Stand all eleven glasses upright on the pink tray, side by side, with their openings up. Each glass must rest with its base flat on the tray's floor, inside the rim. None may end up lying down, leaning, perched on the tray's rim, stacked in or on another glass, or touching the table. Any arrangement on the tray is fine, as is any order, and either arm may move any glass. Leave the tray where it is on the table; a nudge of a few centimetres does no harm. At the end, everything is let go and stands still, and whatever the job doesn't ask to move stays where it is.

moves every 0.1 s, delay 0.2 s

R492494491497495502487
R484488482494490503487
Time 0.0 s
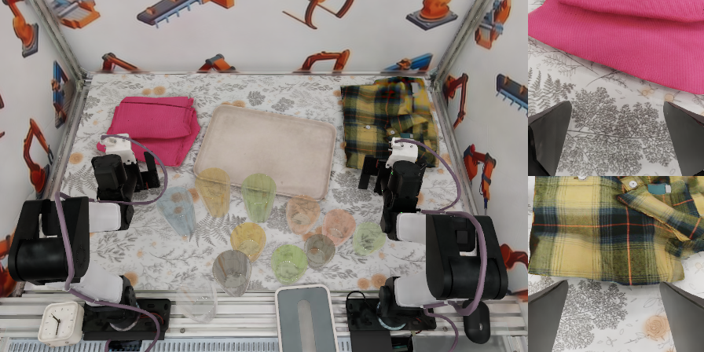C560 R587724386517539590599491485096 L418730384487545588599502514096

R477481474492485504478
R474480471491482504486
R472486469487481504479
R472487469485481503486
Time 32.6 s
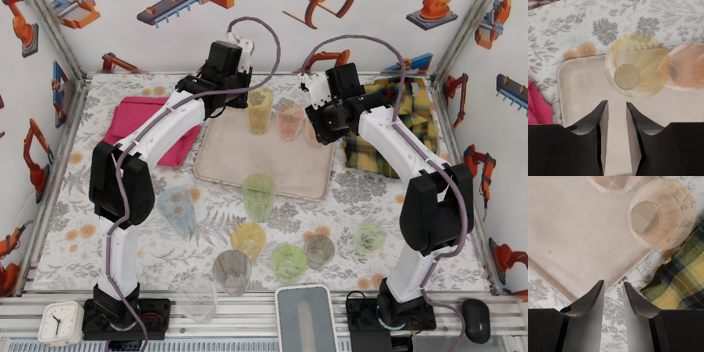C560 R540705398472582550580491559020 L491694418527562574594498467019

R495495465504505507500 L508479460505511497500
R496497465504505507500 L508480459505511497500
R496499464503506507500 L507480459505511496500
R497500463503506507505 L507482458505510496500
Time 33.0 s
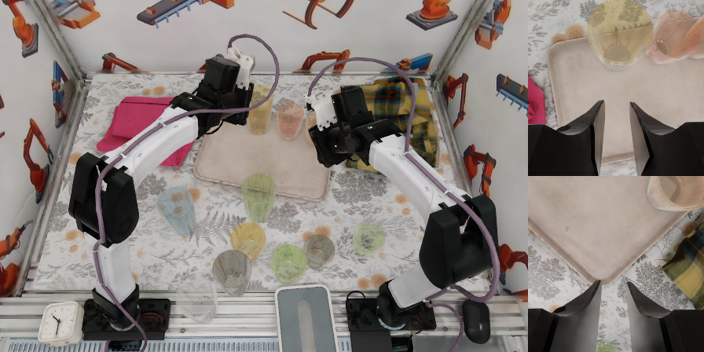C560 R540705383469580552582494557025 L491695407531562572592499462025

R498500464503506506505 L507483458505510497505
R499500464503507506500 L507484458505510497500
R500501464502507505500 L506485458505510497500
R500502464502507505500 L504486458504510497500
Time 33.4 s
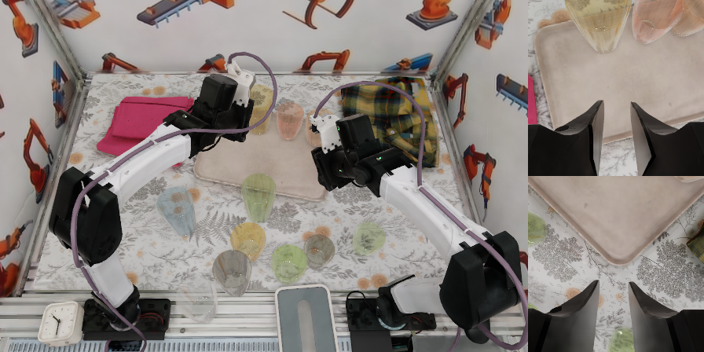C560 R540706369466577553583498556030 L492695395536561571590498456028

R501503463502508505500 L503487459504510497500
R502505461501508504500 L504486459504510497500
R504506461500509504500 L505487458504510497500
R506508463499509503500 L505488459504509497500
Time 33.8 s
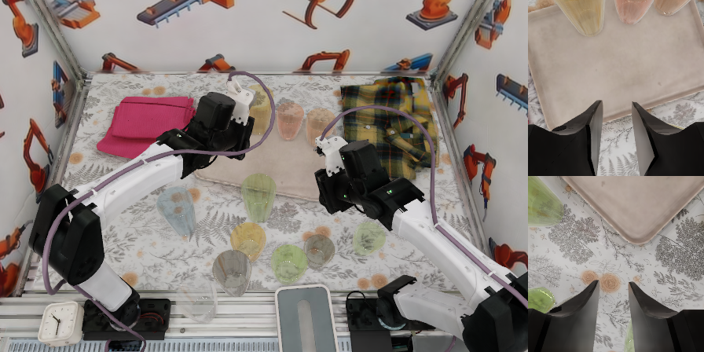C560 R540706358464575556584500554030 L492696385540560569587498451030

R509511466497509502500 L504489464504508497500
R509512472497509501500 L503489470503507497500
R509510482497508500500 L502489479503505497500
R508509485497508499500 L501491482502504498500
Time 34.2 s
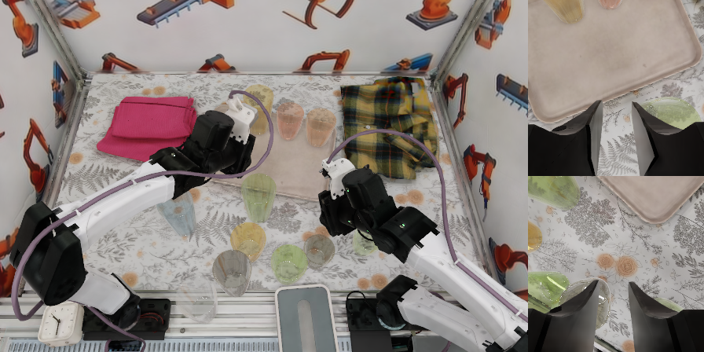C560 R540707345461571559585504553030 L493696373545559566583498445030

R508509487498507499500 L501492482502504498500
R507509486498506499500 L500493482502503498500
R508509488498506499500 L499492483502503498500
R508508490498506499500 L499491485503502497500
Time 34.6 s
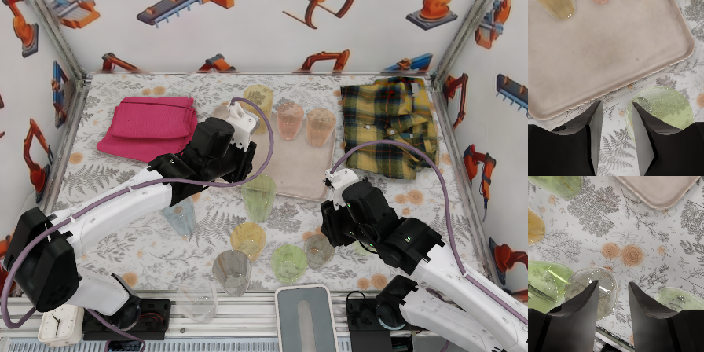C560 R540708340461571559586505551030 L493696369548559565582498442030

R507508490498506499500 L498491486503502497500
R507508490498506499500 L498492486503502497500
R507507491499505499500 L498491488502501498500
R507506494499505499500 L499490490502501498500
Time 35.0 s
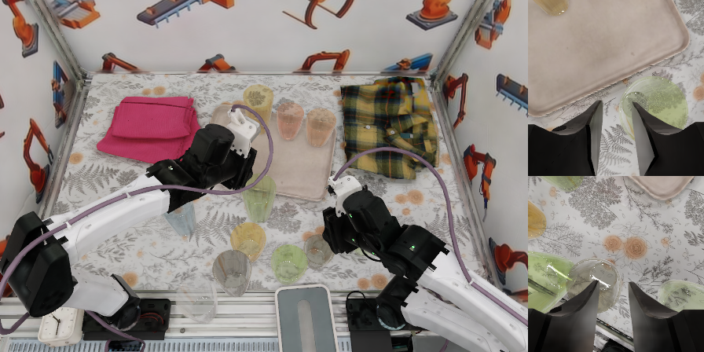C560 R541709337461571559587506549030 L494697366549559564580498440030

R506506497499505499500 L499490492502501498500
R506505499498505498500 L497490493502500497500
R505505499499504498500 L497490494502500497500
R505504499499504498500 L497490493502500498500
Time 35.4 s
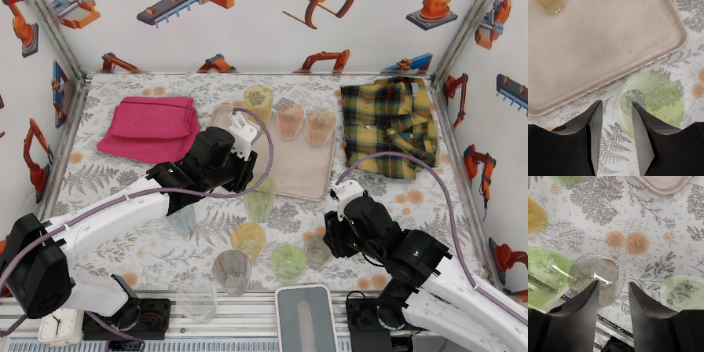C560 R541709335461570560587507549030 L494697365550559564580498440030

R504503499499504499500 L497490494502500498500
R504504499499503499500 L498491495
R503503500 L498496496
R502502500 L499502498
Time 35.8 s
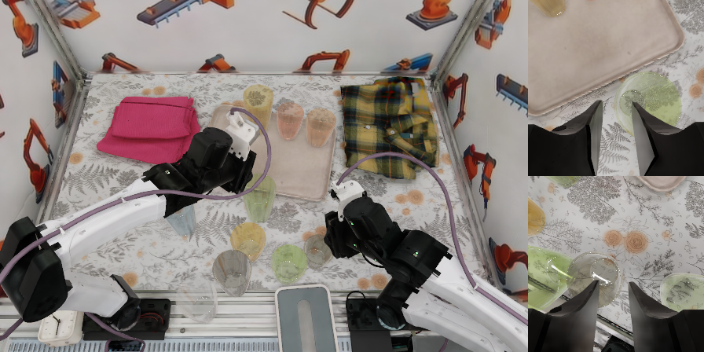C560 R542710335463571560588507547030 L494695364551557565580498440030

L499504498
L499503499
hold
hold
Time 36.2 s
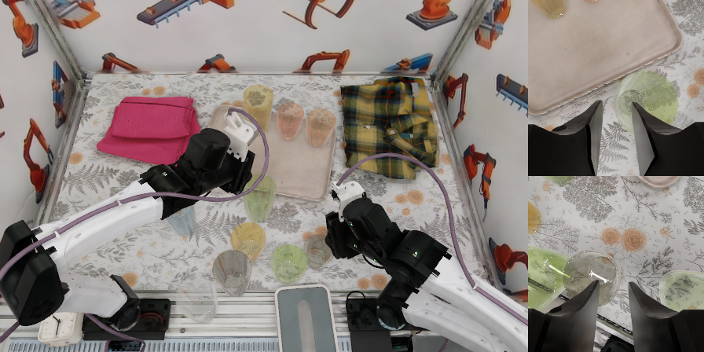C560 R543711335464571560589506546030 L493694363551557565580498440030

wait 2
R498513503 L503515504
R496527505 L507528508
R495531506 L508534509
R492524509502500502500 L509532510
R489508511504499504496 L508517509502500498495
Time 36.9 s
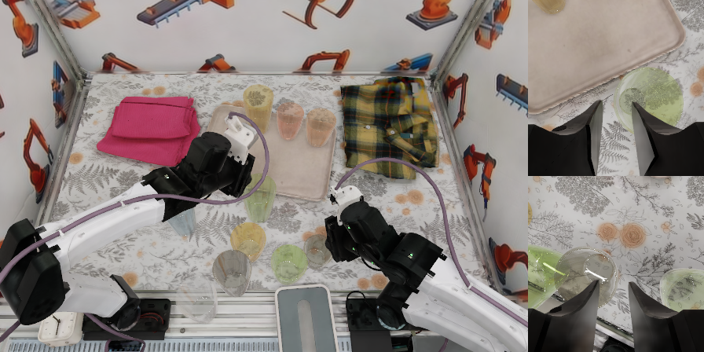C560 R544717334466574558589505545030 L493699363550558564580498440030

R489499510504499504500 L508504509503500497495
R491495509504499504500 L508498509503501497500
R492495507503499503500 L506499507502501498500
R494496506502499502500 L505501505
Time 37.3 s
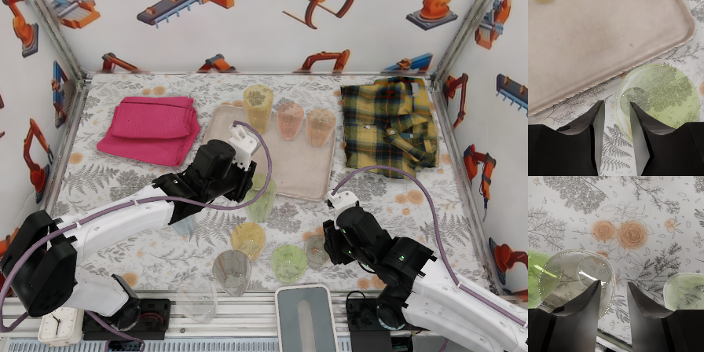C560 R543722335466573559589505545027 L494705364550558564580498440026

R495497505 L504502505
R496497504502499502494 L503502504500501499495
R496497502501499501494 L502500503500501499495
R497498501501499501476 L502498501500501499476
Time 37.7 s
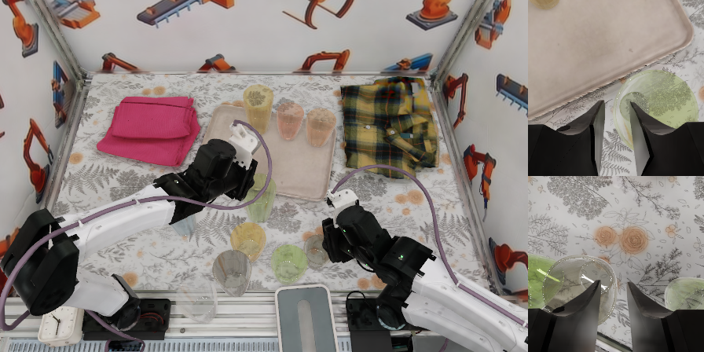C560 R542722336465572560589506545025 L495705365550557565580498440025

R498499500500499500480 L502498500500501500479
R499499499500499500491 L501499500500501500491
L501499500500500500495
L500499500500500500495
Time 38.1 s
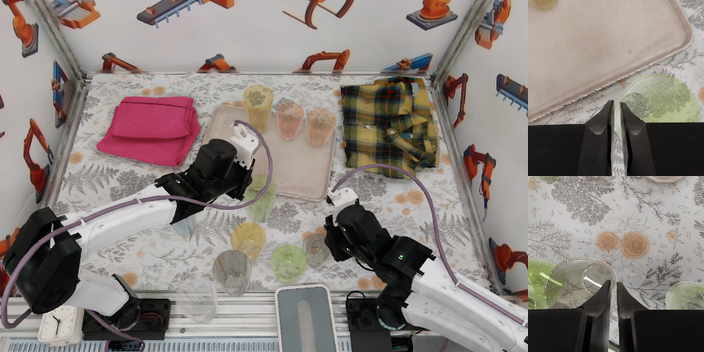C560 R541721337464570561589507545005 L495705365551557565580497440006

L500499500500500500495
R501494499 L500493500
R501487499 L500486500
R501471499 L500470500
R499456499 L501455501
R498462500 L501459501
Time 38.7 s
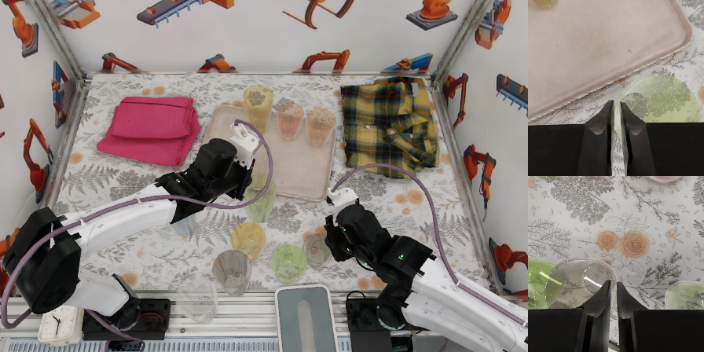C560 R542720337464571561589506545005 L495705365551558564580498440006

R501479498 L498473499
R505497495497500498496 L495489495
R504501495497500498496 L494493494
R501498497 L496490496
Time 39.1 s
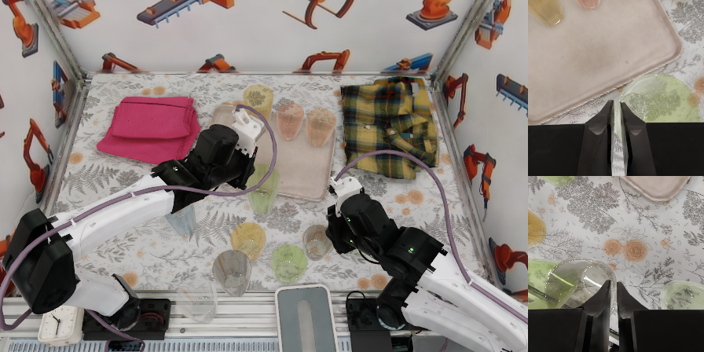C560 R541710337463569562589507545005 L497696367551557565580497439006

R500497498 L497488497
R499496499 L498487498
R498495500 L499488499502500498495
R498495501 L500491501
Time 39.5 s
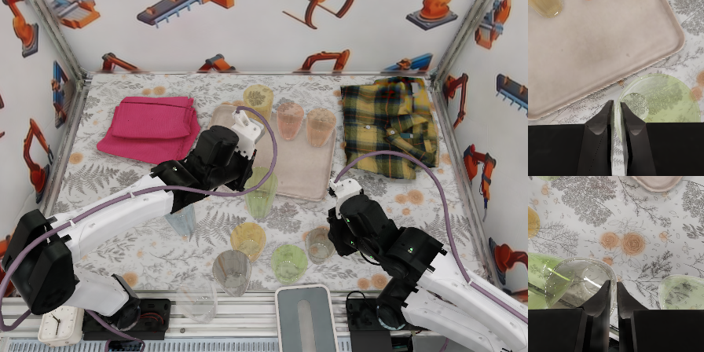C560 R542711336465572560589505545005 L496697365550559563580498439006

R499497501 L501495501
L501498501
hold
hold
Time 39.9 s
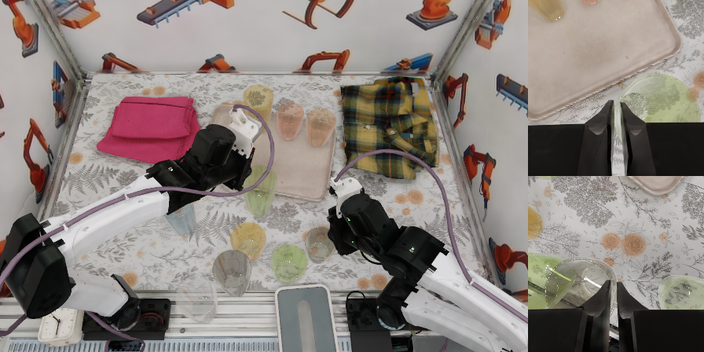C560 R542710337464571560589506546005 L495694365551557564579497439006

hold
R496500514500502500496 L495499513
R493500527 L490499526501499500495
R487499539501503501496 L485500537
R481494544504502503496 L485507541500499501495
R476490546506501504496 L487512539
